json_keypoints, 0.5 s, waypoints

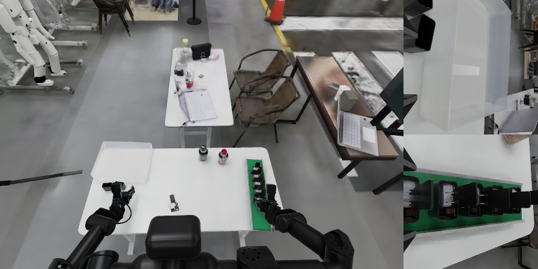R 401 -453 102, 62 -5 -78, -9 -100 -1, 71. L 501 343 84, 85 5 -52, 6 -100 0, 70. Camera -62 -56 1307, 62 -4 -78, -3 -100 3
{"right": {"points": [326.7, -447.0, 195.9, 405.0, -407.1, 102.4, 397.0, -498.1, 101.4]}, "left": {"points": [398.7, 336.8, 145.8, 504.0, 298.3, 83.7, 498.5, 387.8, 83.7]}}

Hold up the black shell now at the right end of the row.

{"right": {"points": [295.3, -433.3, 228.0, 371.1, -390.4, 133.4, 367.8, -483.1, 134.1]}, "left": {"points": [398.8, 337.8, 145.2, 504.2, 299.5, 83.0, 498.2, 389.8, 82.9]}}
